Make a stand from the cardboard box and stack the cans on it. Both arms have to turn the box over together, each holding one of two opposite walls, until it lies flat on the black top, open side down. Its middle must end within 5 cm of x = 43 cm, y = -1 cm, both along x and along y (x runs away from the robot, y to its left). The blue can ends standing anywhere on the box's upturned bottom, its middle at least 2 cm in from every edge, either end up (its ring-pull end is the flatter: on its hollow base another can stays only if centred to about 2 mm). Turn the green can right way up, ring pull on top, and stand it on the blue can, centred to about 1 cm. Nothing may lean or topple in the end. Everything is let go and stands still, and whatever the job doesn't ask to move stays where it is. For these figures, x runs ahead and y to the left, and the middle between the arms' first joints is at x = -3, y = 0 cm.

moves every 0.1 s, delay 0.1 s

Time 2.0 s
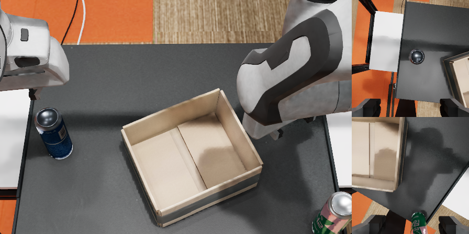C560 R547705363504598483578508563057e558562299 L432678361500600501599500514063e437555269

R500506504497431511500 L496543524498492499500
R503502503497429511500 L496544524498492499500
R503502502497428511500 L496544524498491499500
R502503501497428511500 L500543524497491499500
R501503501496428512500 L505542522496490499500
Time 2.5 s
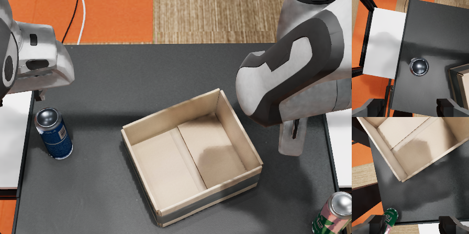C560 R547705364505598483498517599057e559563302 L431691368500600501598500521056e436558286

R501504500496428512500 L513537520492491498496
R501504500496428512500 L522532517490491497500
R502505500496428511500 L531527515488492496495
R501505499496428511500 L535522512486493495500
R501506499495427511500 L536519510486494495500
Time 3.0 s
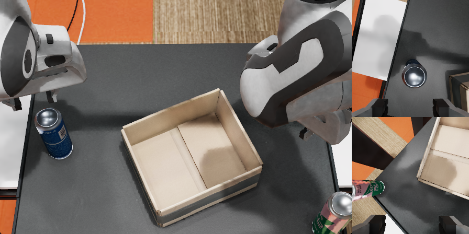C560 R547704365504599484419513557057e562563302 L437701373503599490596500529047e436564300

R501506498495427511500 L535517509486494495500
R492508510492445508494 L533516508487494495500
R484510522489463504494 L530515507487495495500
R479511530489478501500 L526514506489495496500
R474514538488484500500 L525513506489495496496
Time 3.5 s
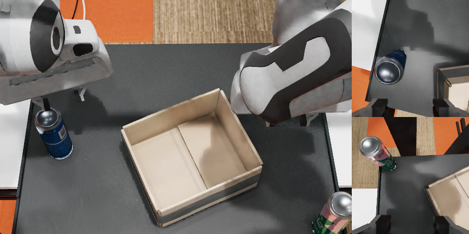C560 R544704368507598480400506495050e564566306 L447705375509597476594500533047e438568307

R472517541487486500500 L526513505489495496500
R474518538488487499500 L525512505489496496500
R473519539487487499496 L526512505489496496505
R472519540487487498500 L527512505489495496500
R475517538488487498500 L526512505490495496500
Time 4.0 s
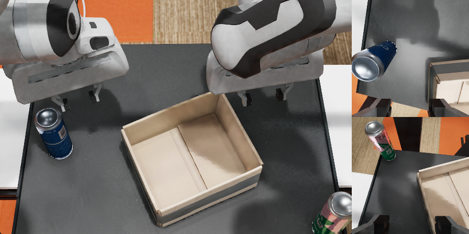C560 R535707380511594468402505480041e563575318 L455707376513593466593500536040e439572313

R474517540488487498500 L526512505490495496500
R475517540488487499500 L526512505490496496500
R477516538488488499500 L525512505490496496500
R484515529491491499500 L519510504492496497500
R487514526492492498496 L517510504493496498500
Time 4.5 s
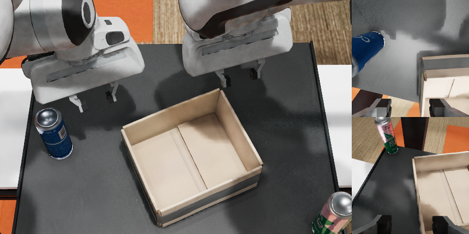C560 R526709392516589458405502468043e560587330 L462710378518589458592499538040e440577318

R490513522493493498500 L515509503493496498500
R491510520494493498500 L515507503493497498500
R491509519495493498506 L515507503494497498500
R493509517495493498500 L514506502495497498500
R494509514496494498500 L513506502495497498500
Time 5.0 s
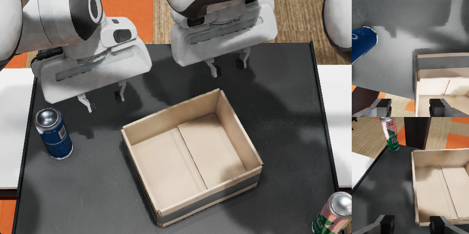C560 R522711398519586453407500463038e557596335 L465711379520587454592500540040e440580321

R496509513496494498500 L512506501495497498500
R497509512496494498500 L511506501495497499500
R497508512496494498500 L511506501495497499500
R498508511497495498500 L510505501496497499500
R499507509498496498500 L509505501496497499500
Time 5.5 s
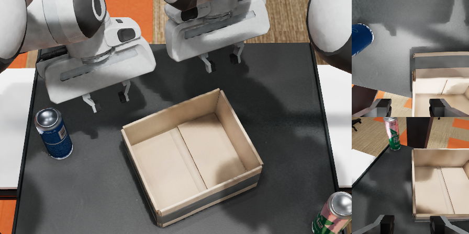C560 R519712401520585450408498460038e555601338 L467712379521585452592500540040e440581322

R501507506499496498500 L508504500497497499500
R502506504499496498500 L507503500497497499500
R503505503499496497500 L507503500497498499500
R503505503499496497500 L507503500497498499500
R501505502499497498500 L506503500
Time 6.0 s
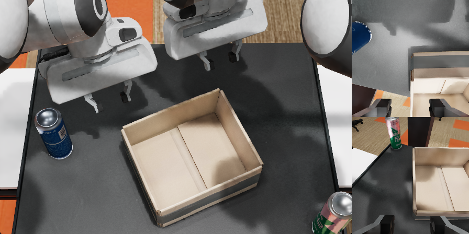C560 R520712402522584450409499459038e554603339 L468712379523584451591500541040e440582323

R500504502 L504503500
R500502501 L502502500
hold
hold
hold
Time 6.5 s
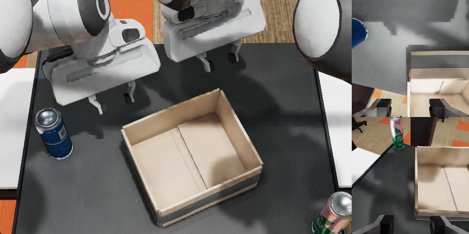C560 R519714403524583450410500457038e553605339 L469714379523583450591500542040e441583324

hold
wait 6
R502510488500501500496 L503509490501500500495
R504520478 L507520480501500500495
R505523476 L508523478
R506527473 L511529474
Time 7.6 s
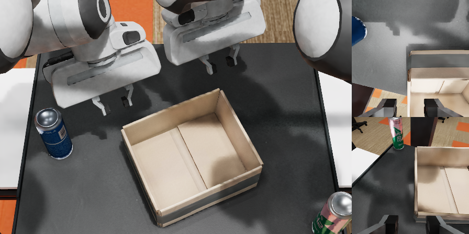C560 R520717400524583449410499456032e553605339 L470716376524583450590500543032e441584324

R507525473 L511529476501501500496
R506522475502502500500 L510528478
R505517479503503499500 L508524482
R505514484503503499494 L506522486
R505512488503502499494 L505519490
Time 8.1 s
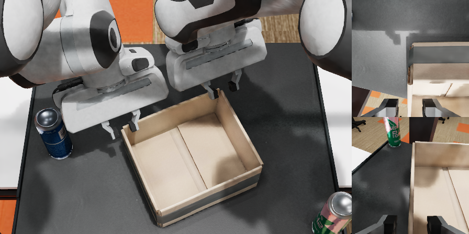C560 R521726392523582449410498456031e555605340 L473724369523583449590501543025e443586326

R505510490503502499500 L504518492
R504510492503502499506 L504516494
R504510493502503499500 L503516494
R503510493502503499500 L503515494
R503511494502503499500 L503515494
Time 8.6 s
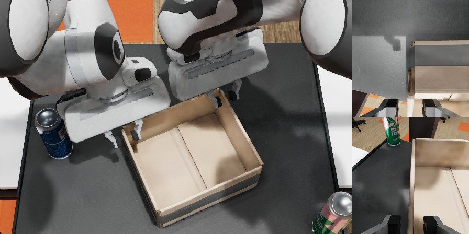C560 R522728390524583449410499456025e555605340 L474728367523583449590501543025e443587327

R502511494503503500500 L504514494
R501510495503503500500 L503512496
R501508496502503500500 L503509497
R501506497502503499500 L502507498
R500505498502503499500 L502506498
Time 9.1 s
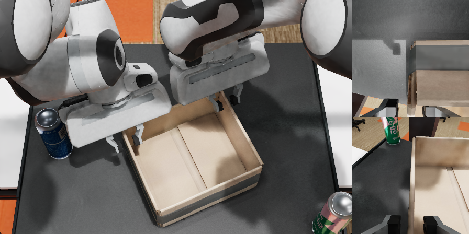C560 R523730389524583449410499456025e555605340 L474730366523583449590502543025e443589328

R500505498502503499500 L502506498
R500505498502502500500 L502506498
R500505498 L502505498
R500504498 L501504498
L500502499
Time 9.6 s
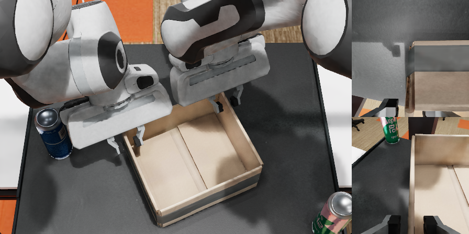C560 R523731389523583450409500458025e556605340 L475731366523583450590501543025e443589328

hold
hold
R498499501
hold
hold
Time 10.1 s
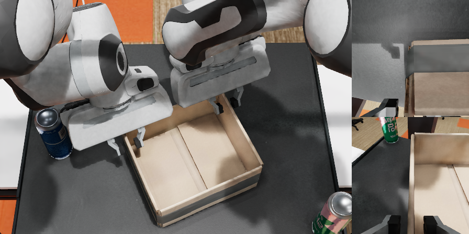C560 R523731388523584450409500458025e556605340 L475732366523584450591500542025e444589328

hold
hold
R500499502500500499496 L499497502500500500495
R499498504 L498495504500500500495
R498498504500500500491 L498495504500500500495
R498498504500500500493 L498495504500500500494
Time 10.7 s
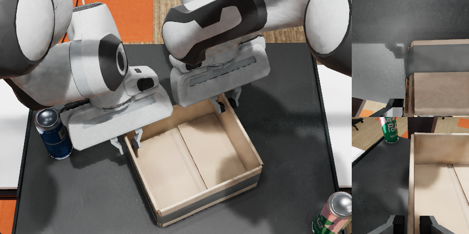C560 R523731389523584450409500458017e556605340 L475732366523584450591500542017e444589328

R499498504500500500492 L498495504500500500492
R499499504 L498495504
R497499502 L499496503
R497499502 L499496502
R497499502 L499497502
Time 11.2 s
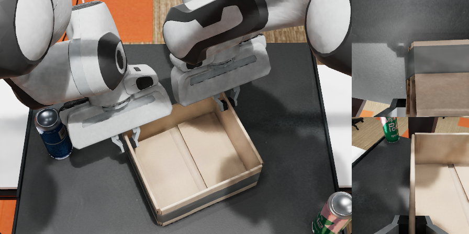C560 R523731389523584451409500458007e556605340 L474731366523584451591499542007e443589328

R497499501499500500495 L499498501499500501495
R497500500499500500495 L499499500499500501495
R498500499499500500495 L499500499499500501495
R498501499499500500506 L500500499499500501506
R498501499
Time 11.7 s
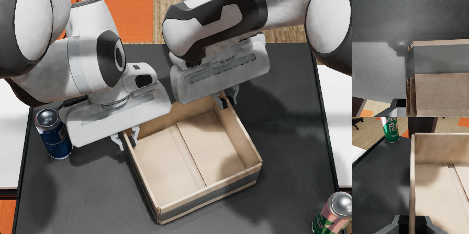C560 R523731390523584451409500458007e556605340 L474731367523583450591500542007e443589328

R499481500502500501500 L500481500503499502500
R499462500506499503500 L500462501507498504500
R494447494512502505500 L493448499513501506500
R489437484517505508500 L485438496518505509500
R482442469520510509500 L475442490521510510500
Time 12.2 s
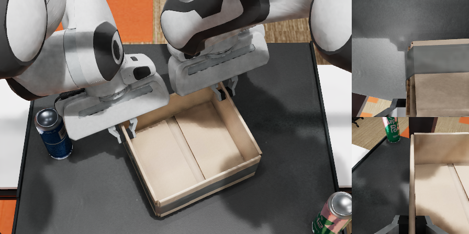C560 R521724393521587455409500458007e557600337 L473724369522586455591499542007e443584324

R479450456521515508500 L468451485522514509500
R478460449521517507500 L467462483522517508500
R478467447521519505500 L467469484522519507500
R482469451522518505500 L473471488523518506500
R487468456522517504500 L480470491524518505500
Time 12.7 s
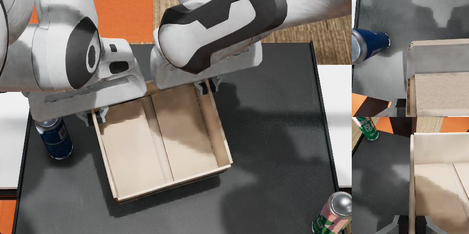C560 R511709384506597477404500472007e559579323 L459708368507597476596500528007e442568306

R497463465524515504500 L492465496525515504500
R505458473525512504500 L502461499526513504500
R514454479527510503500 L512456501527511504500
R520451483528508501500 L518453501528508503500
R525450486528507500500 L525453500528506502500
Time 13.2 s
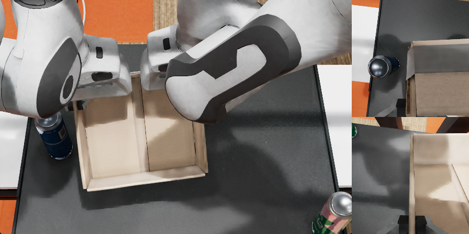C560 R507697378497600505401498487007e556567307 L454696370498600505599501513007e441561293

R527450487528506500500 L527453499528506501500
R528452488528505501500 L528455499528505500500
R526456489526505502500 L529457500527505499500
R521466489519504502500 L522470497520504498500
R518471490517504502500 L521473499520504498500
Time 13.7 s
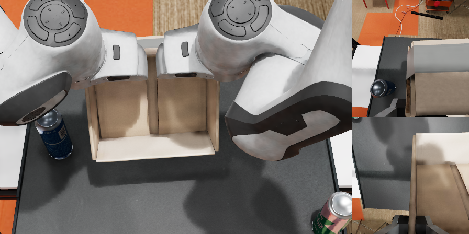C560 R515681378498591541400501493007e556559290 L461680373495591540600503508007e439556281

R515478492514503502500 L516482499514504498500
R517478493515503502500 L519482502515504498500
R517481495513502502500 L518485502512504498500
R517482498514502502500 L519486503514503497500
R515485498512502502500 L516489502512503498500
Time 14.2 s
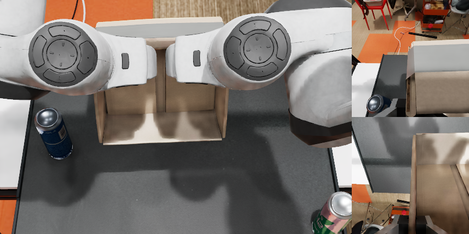C560 R518674378498582557400501495007e557557284 L465674375495582557600502505007e439556278

R517485499516502501500 L518489504516503498500
R518492503520503500500 L519495509519504498500
R519498506524504500500 L520502513523504499500
R518511512525504500500 L519515519523504498500
R517523515524503500500 L519529523521504498500
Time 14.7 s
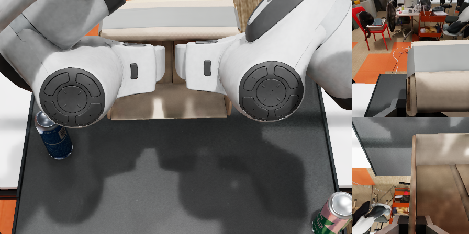C560 R522671383499564577400500498007e556557284 L468670381496562578600502503007e441556279

R515528509516503500500 L517534517514504498500
R514539509513502500500 L515544515511504498500
R512544510513502500500 L514550515511504498500
R512544511513501500500 L513549516511504498500
R511550508515501500500 L513555512512503498500
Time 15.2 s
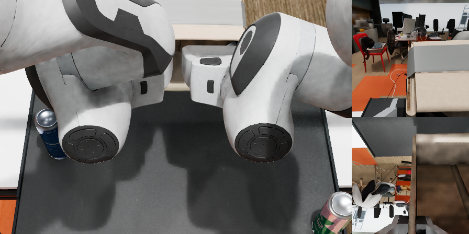C560 R524680391501542591400501501007e554561295 L470679391498540591600502501007e446561291

R511553506516501500500 L512559509514503498500
R510546501513500500500 L511552504511503498500
R509549495514500500500 L510556498512503497500
R508550491516500500500 L510557493513503497500
R508540491513499499500 L510548492511503497500
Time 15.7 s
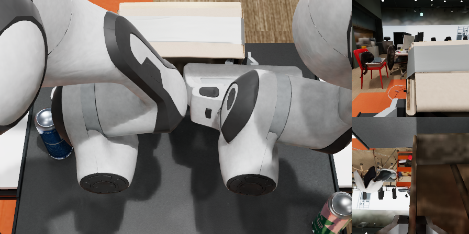C560 R525694395502520598400500502007e551572314 L471692395498518598600502501007e452571309

R508544487513499499500e476544542 L510552489511503498500e531548543
R507543488512499499500e469547537 L509551489510503498500e536552538
R506540490513499499500 L508548490511503498500
R504531493508499499500 L505540492507502498500
R503529495507499499500e470535516 L505537492505502498500
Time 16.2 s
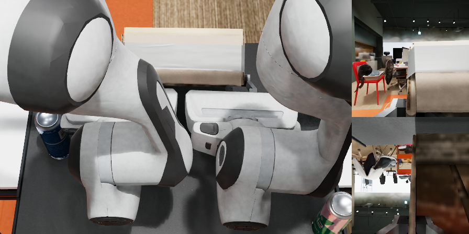C560 R526707391502501600400499502007e544587327 L472705392501500600600502499007e460586321

R504524497506500499500e469530510 L505532493504501498500e534536511
R504520497506500499500 L505528493505501498500e537533506
R504518496505501499500 L505526492504501498500
R505517496504501499500e471522501 L506525492503501499500
R505516496503501499500e472521499 L506524492502501499500
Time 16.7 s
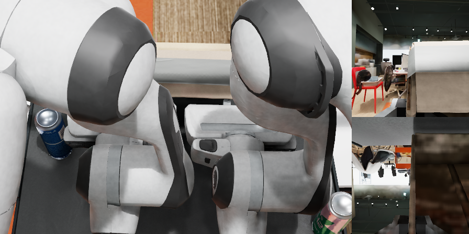C560 R526714390501493600400499501007e535597331 L472712392501492600600501499007e468596326

R504512497e482514500 L505520493e525522499
R502510497502501498500 L504519492501500498500e527522497
R503507498e501509505 L505516493e524517496
R505508497502502499500 L507517492501501499500
R505510497 L506518492501501499500
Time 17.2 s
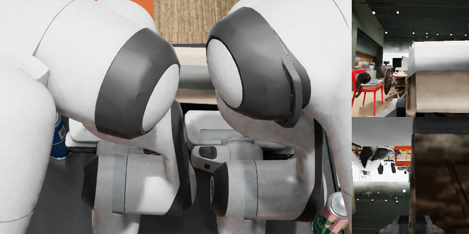C560 R526716390500489599400500500006e531603332 L472714392501488599600501499007e472601326

R504509497 L506517492
R504508497 L505516492
R504506498 L505514493
R504504498 L505512493
R504503498 L505511492
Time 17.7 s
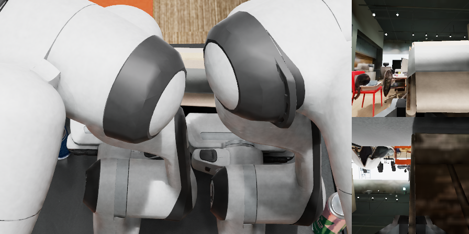C560 R526718389500487599400500500006e531605333 L472716391501487599600501499007e474604327

R504503498 L505511493
R503502498 L505509494
R502501499 L504507496
L502504498
R499497501 L501502499
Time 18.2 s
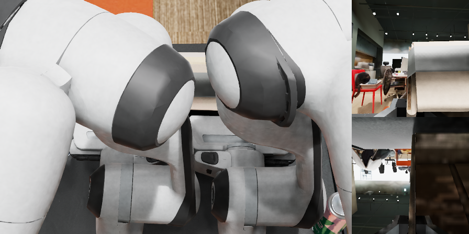C560 R528719389501488599400500501007e531606334 L474718390501488599600500499007e476605326

R499496501
R499496501
R499496502
R499496502
R499496502
R499496501
R499497501
R499497501
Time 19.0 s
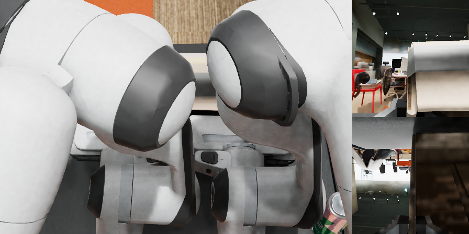C560 R528719389502488599400500502007e531606334 L473718390501488599600500499007e476606326

R499498500
hold
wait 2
R499499499500499500508e505500502 L501500499500500500508e499500500
R499507490 L501508490
R499507490e508509507 L501508490e505507500
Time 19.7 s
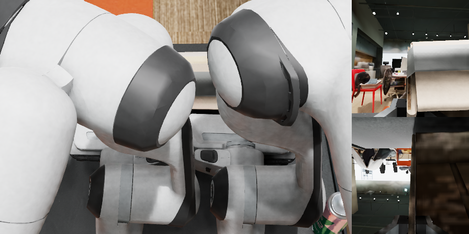C560 R527719389502488599400500502007e532605334 L473718390501488599600500499007e477606326

R499514482 L501515482
R500514483e509517511 L501515482e510513500
R500520477 L502520475
R500525473 L502525470
R500523477e506528512 L501523474e511519500
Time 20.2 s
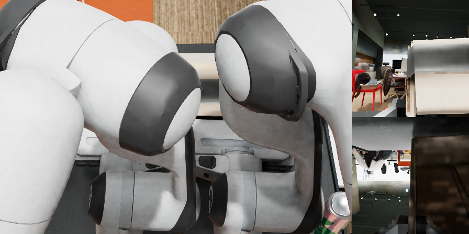C560 R527721385504489599400500504008e534607336 L473721386501486599600500499007e478608326

R500526476499498500500 L501526474496501501500
R499528477497498500500 L501528474494500501500
R500528479494498500514 L501528476491500501514
R499526480493497500500 L501528477490500500500
R500531480487497501500 L500531478485500500500
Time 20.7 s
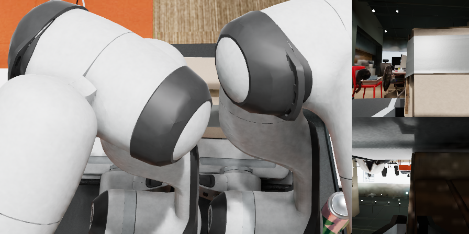C560 R526727379503493600400500503021e534612337 L475729378503493600600500497020e481613326

R504539479482498500495 L494531482482499501495
R505541476478498500495e500499500 L493529484479499501495
R506539475476498500500e498493497 L493525485477499501500
R506532476475497500505 L493519486476499501509e489475498
R506525478475497500500 L494512489475499501505e487469497
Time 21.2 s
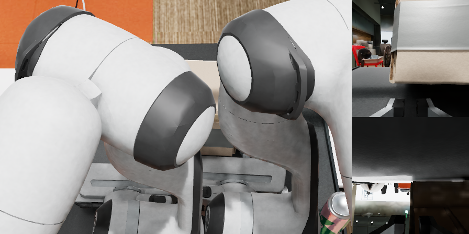C560 R525741372504520598400500504014e535611337 L475744370502520598600499498013e481613326

R506518480475497500506e498475489 L494506492475500502507
R506515480475497500506e499473489 L494502494475501502506
R506509475480497500506 L494497491481501502507
R505505470486496500500 L493495485486501502505e490475495
R504503463492496500507 L493495478491501502508e497483494
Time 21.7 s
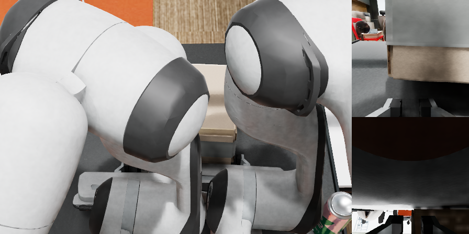C560 R526746369504547588400500505020e536604335 L475748365501547588600498500018e480606324

R505504467496496500506e492498496 L494495483496501502507e499489495
R505504465498497500500e487501495 L494494480498501502505
R506503473499498500509e495503499 L494494486499500501510e500493496
R506498471500499500509 L493490482499500501510
R507493468500499500505 L493486478499499500508
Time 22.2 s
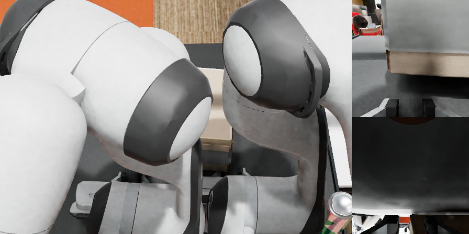C560 R525747362502550586400501502029e535602334 L475749360502550587600500497027e481604323

R507478468501500500514 L493470477500498500516
R508462470501500500514 L494454479500498500516
R509442478501501500524e501442463 L495432487502498500525
R510426486501500501516e508425449 L496416495502498500516
R510439490501500500525 L495429498502498500526
